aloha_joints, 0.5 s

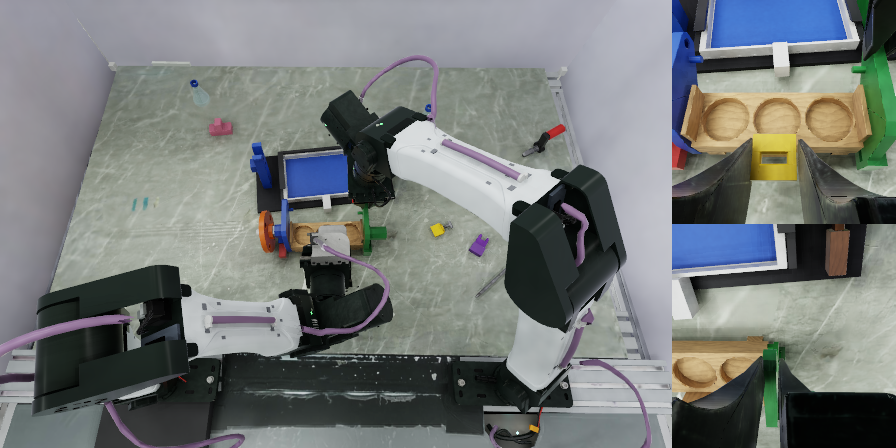R joints 40 116 90 -51 10 35, 325 -54 77, 30 1 -95, 4 -100 0, 10. L joints -74 105 44 8 -70 -51, 237 20 61, 96 5 -28, 6 -100 0, 30. Camera 1 -1 720, 39 1 -92, 1 -100 0
[-1.300, 1.837, 0.770, 0.138, -1.215, -0.894, 0.34, 0.693, 2.023, 1.571, -0.883, 0.181, 0.615, 0.11]

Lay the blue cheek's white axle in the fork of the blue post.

[-1.298, 1.839, 0.768, 0.145, -1.217, -0.891, 0.00, 0.672, 2.096, 1.680, -0.945, 0.158, 0.593, 0.00]
